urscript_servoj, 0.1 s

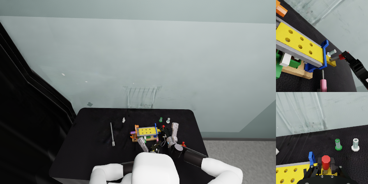R joints 56 54 -92 -107 87 -18 -38, 538 -149 153, 91 24 -33, 16 -95 -25, 18. L joints -31 16 81 -102 -80 -33 59, 421 -98 103, 84 -32 -43, 10 -70 71, 14. Camera -79 65 1197, 70 2 -71, 5 -100 3
servoj([0.9735, 0.9444, -1.5999, -1.8719, 1.5131, -0.3130, -0.6699]) # right
rq_move(188) # right
servoj([-0.5420, 0.2788, 1.4059, -1.7787, -1.3956, -0.5730, 1.0297]) # left
rq_move(202) # left

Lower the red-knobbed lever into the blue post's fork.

rq_move(255) # right
servoj([-0.5233, 0.2137, 1.4030, -1.6780, -1.4000, -0.5777, 0.9841]) # left
rq_move(255) # left
